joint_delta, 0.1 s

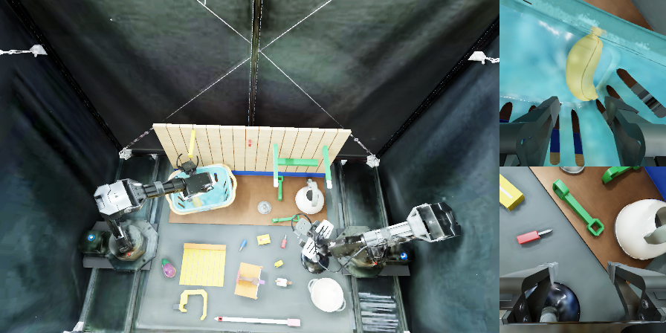R joints 12 -22 58 -39 52 72, 56 -242 78, 46 23 -86, 76 -60 25, 64. L joints 32 12 21 -163 -73 78, 209 234 61, 10 35 -93, -61 76 22, 49. Camera -216 12 1228, 44 -1 -90, 2 -100 2

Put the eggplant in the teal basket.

L486467488513460487500
